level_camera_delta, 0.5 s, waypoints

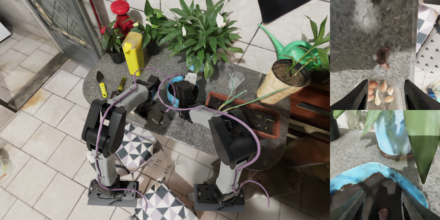R 127 697 510, 18 40 90, 98 -2 -19, 42. L -92 768 376, -12 99 5, -51 -1 -86, 42. Camera 832, 1 89 46, 100 -1 0

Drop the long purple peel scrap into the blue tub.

R500492487498500501499 L499516504501499499499
